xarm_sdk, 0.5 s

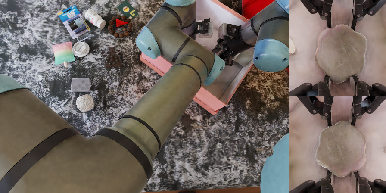R 624 -306 27, 5 28 -96, 99 -17 0, 38. L 641 -202 25, -5 -28 -96, -99 16 0, 39. Camera 299 -12 702, 25 -3 -97, -4 -100 2
right.set_servo_cartesian([624.1, -305.7, 26.9, 179.8, -16.7, 80.5])
right.set_gripper_position(367)
left.set_servo_cartesian([641.3, -201.9, 24.8, 179.8, -16.5, -99.1])
left.set_gripper_position(374)

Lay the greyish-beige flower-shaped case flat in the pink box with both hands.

right.set_servo_cartesian([621.8, -312.7, 33.2, 179.9, -17.0, 80.6])
right.set_gripper_position(366)
left.set_servo_cartesian([640.4, -196.4, 31.5, 179.7, -16.7, -99.4])
left.set_gripper_position(364)
